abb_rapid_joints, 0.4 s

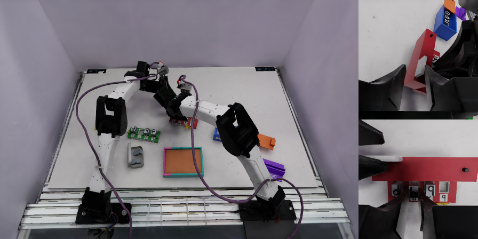R joints 45 131 106 -41 36 54, 422 7 56, 65 -19 -73, -28 -96 -1, 15. L joints -12 152 133 -46 79 40, 489 31 92, -13 -97 -18, -91 5 41, 35. Camera -172 7 881, 56 1 -83, -2 -100 -2
T_ROB_R: MoveAbsJ [45.1,131.2,106.0,-40.6,36.3,53.6], vmax, fine, tool0;
T_ROB_R: g_MoveTo 14.9;
T_ROB_L: MoveAbsJ [-12.0,152.5,133.0,-45.9,78.7,39.9], vmax, fine, tool0;
T_ROB_L: g_MoveTo 34.7;

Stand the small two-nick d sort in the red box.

T_ROB_R: MoveAbsJ [44.8,131.9,105.1,-39.1,35.9,53.5], vmax, fine, tool0;
T_ROB_R: g_MoveTo 0.0;
T_ROB_L: g_MoveTo 35.0;
